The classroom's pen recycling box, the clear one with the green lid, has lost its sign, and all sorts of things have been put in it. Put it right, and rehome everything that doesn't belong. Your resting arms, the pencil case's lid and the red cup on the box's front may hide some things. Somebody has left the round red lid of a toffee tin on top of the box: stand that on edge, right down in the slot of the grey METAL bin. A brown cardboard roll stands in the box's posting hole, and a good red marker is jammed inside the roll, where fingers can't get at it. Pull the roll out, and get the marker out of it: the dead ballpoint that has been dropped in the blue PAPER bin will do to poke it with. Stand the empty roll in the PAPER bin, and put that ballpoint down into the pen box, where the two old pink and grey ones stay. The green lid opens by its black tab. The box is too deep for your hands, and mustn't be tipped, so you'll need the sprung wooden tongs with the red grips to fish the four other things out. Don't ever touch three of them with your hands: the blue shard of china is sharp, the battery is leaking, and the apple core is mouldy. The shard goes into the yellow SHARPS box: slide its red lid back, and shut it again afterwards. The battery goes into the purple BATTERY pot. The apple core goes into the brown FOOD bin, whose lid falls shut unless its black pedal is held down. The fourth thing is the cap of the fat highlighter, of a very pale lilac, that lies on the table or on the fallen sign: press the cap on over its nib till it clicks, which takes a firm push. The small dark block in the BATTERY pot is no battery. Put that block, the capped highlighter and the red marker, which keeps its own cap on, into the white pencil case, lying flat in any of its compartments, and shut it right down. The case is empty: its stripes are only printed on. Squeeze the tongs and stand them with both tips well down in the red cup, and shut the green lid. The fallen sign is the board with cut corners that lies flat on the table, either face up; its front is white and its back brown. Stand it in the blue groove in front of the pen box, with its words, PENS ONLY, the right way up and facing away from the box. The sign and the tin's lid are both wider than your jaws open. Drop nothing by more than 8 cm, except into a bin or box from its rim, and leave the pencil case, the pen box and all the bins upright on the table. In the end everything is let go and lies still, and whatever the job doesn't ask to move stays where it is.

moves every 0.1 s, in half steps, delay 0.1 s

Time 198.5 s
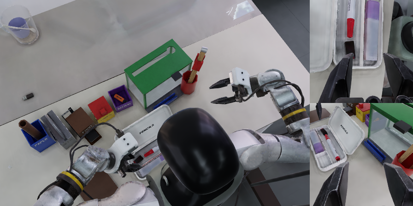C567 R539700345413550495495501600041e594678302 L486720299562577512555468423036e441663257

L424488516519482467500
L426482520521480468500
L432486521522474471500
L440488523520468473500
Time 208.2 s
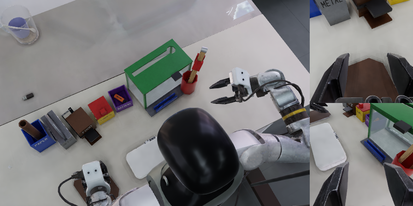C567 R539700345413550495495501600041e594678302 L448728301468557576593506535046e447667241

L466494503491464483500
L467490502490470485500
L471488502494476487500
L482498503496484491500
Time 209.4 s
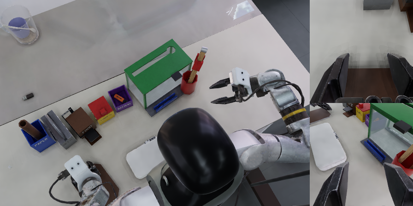C567 R539700345413550495495501600041e594678302 L438731299455570556577499563046e446667243

L498494511
L500494512
L500494512
L499494509
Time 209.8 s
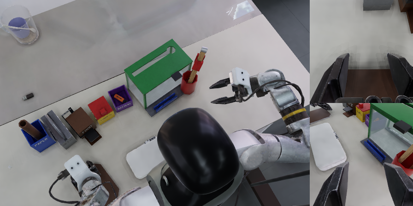C567 R539700345413550495495501600041e594678302 L438731300455570556578499563046e445668243

L500496504
L501498503
hold
hold
L500512500
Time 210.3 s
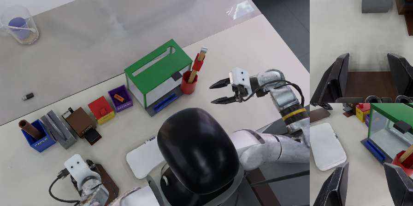C567 R539700345413550495495501600041e594678302 L438731301456569557578498563046e445668243

L500526500
L501530494
L504528489
L507516483
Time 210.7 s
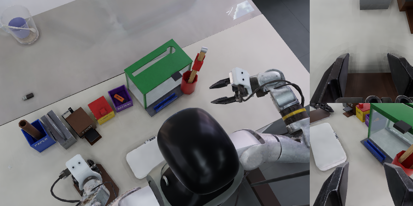C567 R539700345413550495495501600041e594678302 L438734301456569558578498562046e446671243

L510508483
L520506473497506501500
L531506467496514500500
L537508464497520498500
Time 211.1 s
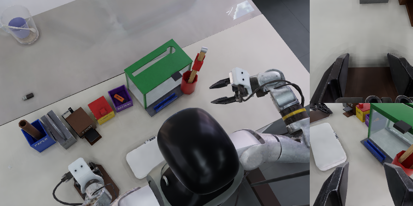C567 R539700345413550495495501600041e594678302 L440735298456567560580499560046e446671242

L542510464495524497500
L541510461495524497500
L542510460495524497500
L533512466495518497500
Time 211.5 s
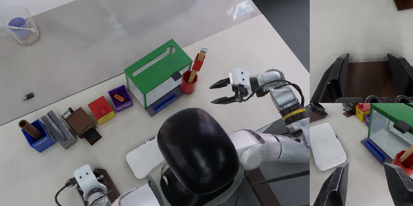C567 R539700345413550495495501600041e594678302 L445734295463566565587499550046e447669240

L522512474495510497500
L514514476492504498500
L510512478491502495500
L507498483490500497500
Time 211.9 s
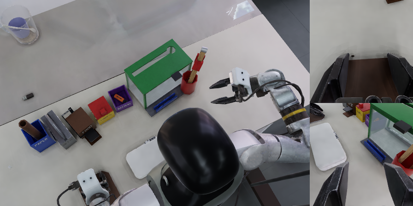C567 R539700345413550495495501600041e594678302 L448734293468565568590498544046e447667239

L504486489490500497500
L512474475493502508500
L517466463497506517500
L527468449502512529500
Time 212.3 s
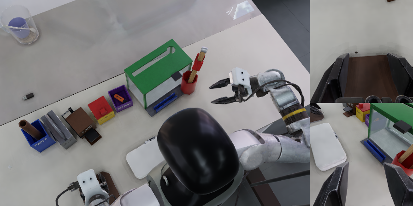C567 R539700345413550495495501600041e594678302 L448731291466567566590503543046e447664240

L533476438501514535500
L538478434501516538500
L537480429499518538500
L537480429499518538500
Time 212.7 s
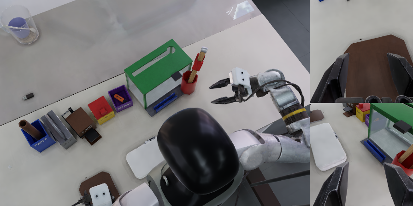C567 R539700345413550495495501600041e594678302 L453725280457556571590526535046e449664236

L536484426496518539500
L538484427494518538500
L537486429494518538500
L535490435491518539500
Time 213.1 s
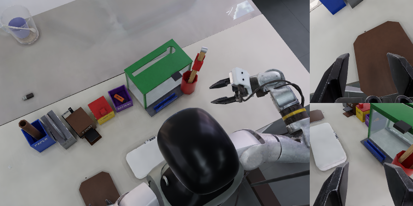C567 R539700345413550495495501600041e594678302 L458721269451543576583548526046e453666232

L533494438490518538500e543502453
L527500449489518540500
L521502464489518542500
L518510473488518541500
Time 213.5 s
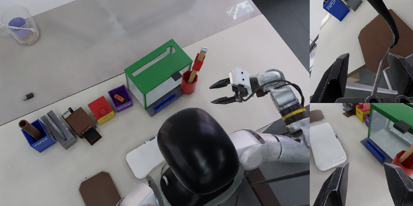C567 R539700345413550495495501600041e594678302 L463721262449536578573566517046e459667226

L520518473481514540500
L520524477478514538500
L521528480476512537500e549510471
L522532483475512534500e554510471
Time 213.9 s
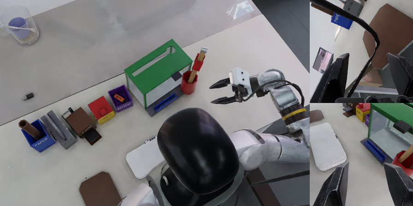C567 R539700345413550495495501600041e594678302 L464724260447527581554584507046e465671221

L518532485476512537500
L516530488476514533500
L519528488478512526500
L520524486481510521500e539510488
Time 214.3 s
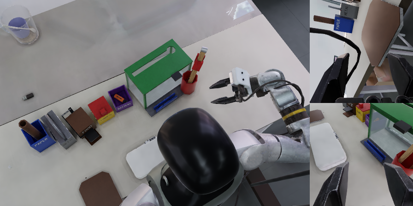C567 R539700345413550495495501600041e594678302 L465729260447522582532595495046e472674218

L518518485487506511500e538500487
L516514484487506511500
L516516488487506511500
L520520486485506514500
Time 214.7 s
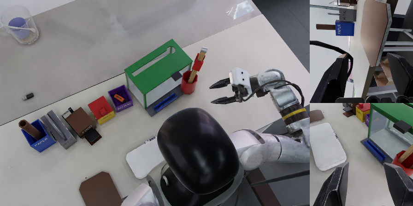C567 R539700345413550495495501600041e594678302 L466731260447520583520597489046e477677217

L519520488486506513500
L518514485490504506500e524502495
L520510486492500498500e520496493
L517506487494500494500
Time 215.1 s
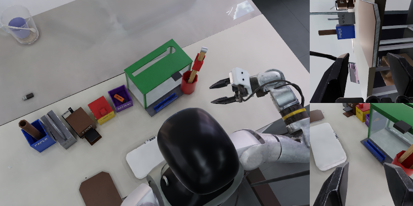C567 R539700345413550495495501600041e594678302 L466733260448518583510598485046e480679217

L517506487494500494500
L517504487495500493500
L517506487495498493500
L513504489497498494500
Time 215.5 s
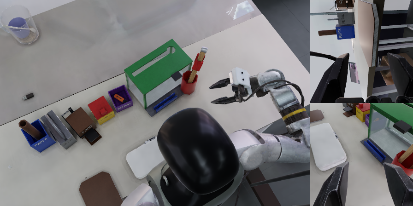C567 R539700345413550495495501600041e594678302 L467733259448519583510598484046e481679217

L509502492
L506502494
L502502497
hold
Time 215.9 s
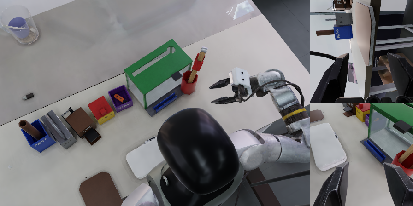C567 R539700345413550495495501600041e594678302 L468734258448521583512598483046e481678216

hold
hold
hold
L493504519500496500484
L488506532500494500484
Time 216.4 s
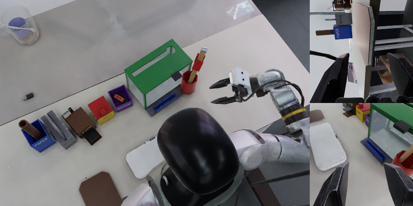C567 R539700345413550495495501600041e594678302 L468734258448522583513598482042e481679216

L484506539500492500492
L485504533499494502500
L484502528
L484502523
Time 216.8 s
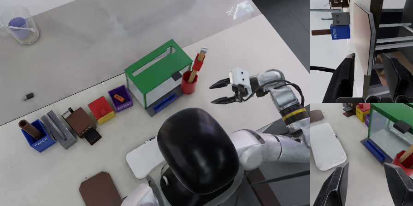C567 R539700345413550495495501600041e594678302 L467736263445523580515597482031e482680217

L484502520
L485500519
L485500519
L485500519
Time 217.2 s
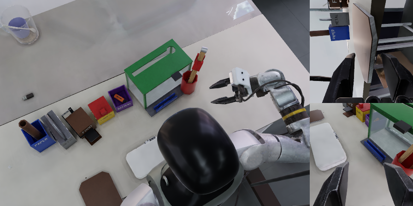C567 R539700345413550495495501600041e594678302 L465736266445523580515597482031e481681218

L486500517
L489498512
L492496507e507502500
L493496505e507500500
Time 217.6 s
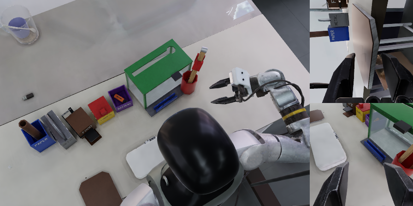C567 R539700345413550495495501600041e594678302 L464737268444524580515597482031e481682218

L494494506
L497498505
L498498503
hold
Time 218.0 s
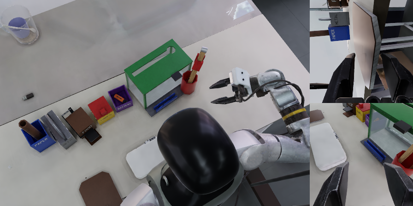C567 R539700345413550495495501600041e594678302 L463737268444523580514597482031e481682218

hold
hold
hold
hold
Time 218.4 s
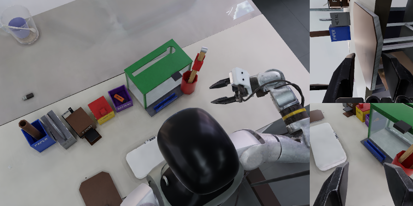C567 R539700345413550495495501600041e594678302 L463736268444522580514597482031e481682218

L500500500500498500469
L500500500500498500469
L501500498500500500484
L502508497497500498492
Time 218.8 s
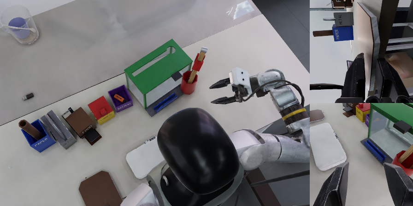C567 R539700345413550495495501600041e594678302 L463735269444520580512598485010e481682218

L502508497497500498492
L500506496497500498492
L502506497
L502506497
L501504498
L501504498
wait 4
L502472501
L502442504500500496492
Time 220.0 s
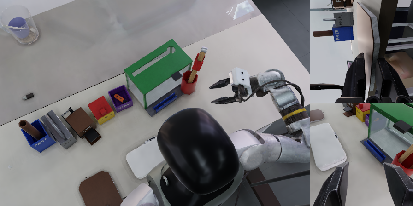C567 R539700345413550495495501600041e594678302 L463735269444520580512598484009e481681218

L503436527504504481492
L498444555513506470493
L499460569516508461495
L501468570516508456495
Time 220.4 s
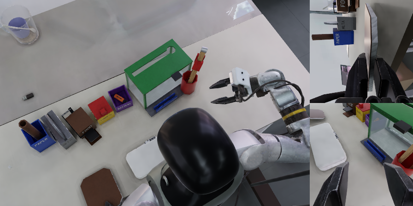C567 R539700345413550495495501600041e594678302 L463728273450529582525595481006e476673216

L503470567516510456495
L504470565514510455495
L506470561513510454495
L505470559511512453495
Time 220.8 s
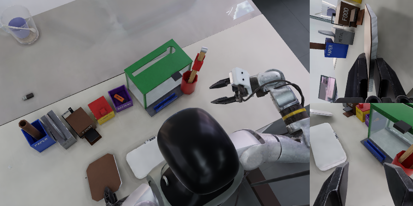C567 R539700345413550495495501600041e594678302 L464723283464535587547587484006e467668220

L507472555510512455495
L508472553510514455495
L509472549508514454495
L510472547508514454495
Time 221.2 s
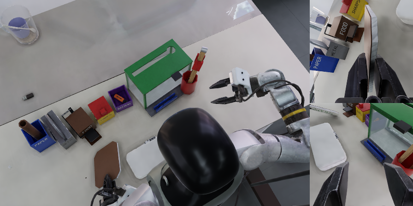C567 R539700345413550495495501600041e594678302 L465719291482539590567572482006e459664225

L506472545507514456495e475484527
L506470545506514457495
L506470545508516458495
L506468545510516459495
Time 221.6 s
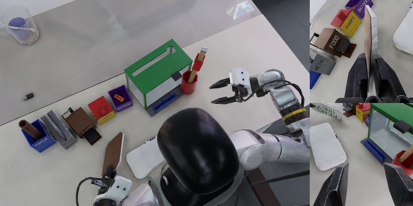C567 R539700345413550495495501600041e594678302 L468716298506541591584547473006e454661231

L505466542510512459495
L506464541510512459495
L507460543510510459495
L508462542510510459495
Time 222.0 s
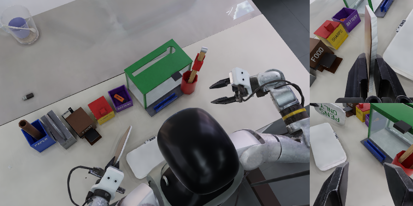C567 R539700345413550495495501600041e594678302 L471713303525538589589527464006e452662233

L512464539510510459495
L512464539510510459495
L515466539510512459495
L516468537507512460495
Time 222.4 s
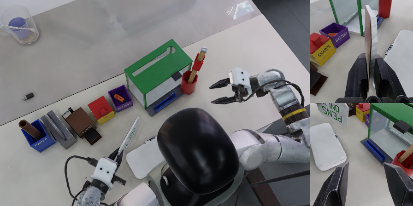C567 R539700345413550495495501600041e594678302 L475708308542526587589504455006e451668234

L515472534505510464495
L512474530504508470495
L507476527505506475495
L500480523505500487495
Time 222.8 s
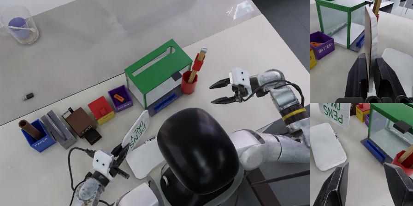C567 R539700345413550495495501600041e594678302 L479705311555514582583484447006e451675235

L497482521506500490495
L499478522506500490495
L499476525507500488495
L500476523507502488495
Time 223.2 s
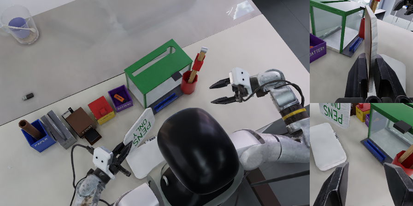C567 R539700345413550495495501600041e594678302 L481704313559508580579476444006e451678236

L501476526507502488495
L496480523506498494495
L492484518505496499495
L489484515505494503495
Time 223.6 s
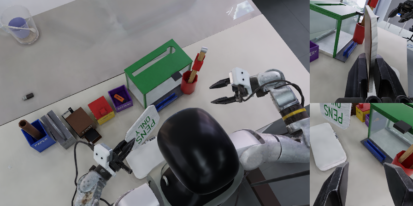C567 R539700345413550495495501600041e594678302 L483703314562503578575470441006e451681238

L488482516507494504495
L488482516507494504495
L490482517507494504495
L492484514507496504495
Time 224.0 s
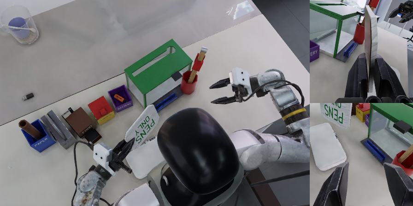C567 R539700345413550495495501600041e594678302 L482703315562503579576470442006e451681238

L495488509
L497494505
hold
hold
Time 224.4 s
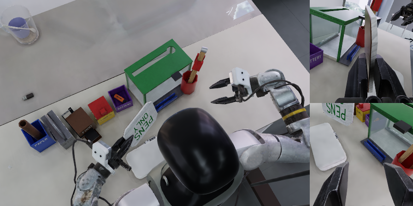C567 R539700345413550495495501600041e594678302 L482701316560502580577472442006e451681238

hold
hold
R500500500499500502485 L501494503503496483495
R500502500499500502485 L500488507506494469495
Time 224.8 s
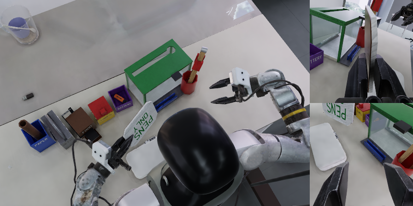C567 R539700345413550495495501600038e594678302 L482701316560501580577472442006e451681238

R500500500499500502491 L501488510508492458495
L502490508506492457495
R470492492488502509500 L502488508508492458495
R442484485476506518500 L500488507507494460495
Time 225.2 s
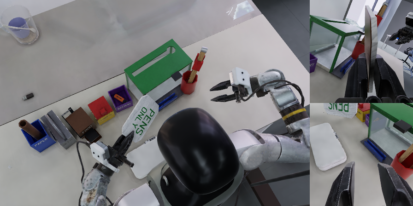C567 R538700345413549495495502600027e594678302 L482698318554483582571457444006e454688238

R449488484478504515500 L501494503504496472495
R447488481475502515500 L502494504504496472495
R437484482473504519500 L504492505506494466495
R448486482478502515500 L505494503504496472495
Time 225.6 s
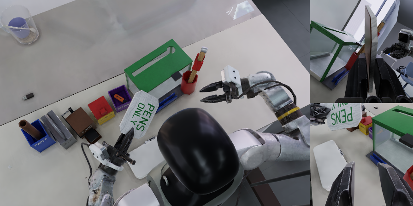C567 R529697343408538492498515599027e593679304 L481696320546470583564446445006e458693239

R447488481475502515500 L505494503504496472495
R438484480471504518500 L505494503505496468495
R448486482476502514500 L505496503503496474495
R448488479473502514500 L505496503504496472495
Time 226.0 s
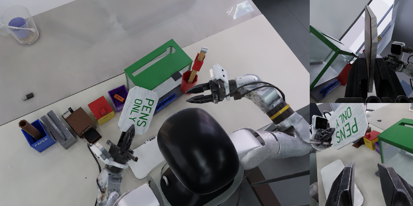C567 R519694341404527490498528596027e591682308 L481694321536459584555438445006e462697240

R442484480472502516500 L507494504505496468495
R450484483475502515500 L506496501504498472495
R457490482473502514500 L506498501503498474495
R461490484473502514500 L508498502503498471495
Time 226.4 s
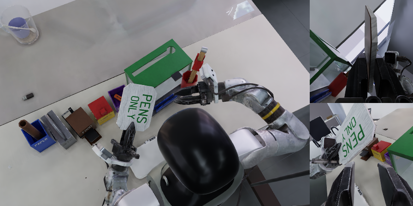C567 R510691339402516490497541591027e588686311 L481692322526450583547431444006e466701241

R462488485477500516500 L508496502503498471495
R470490487475500515500 L508496502505498471495
R474492489475500515500 L510494503505496471495
R477492491476500514500 L511494502505496471495
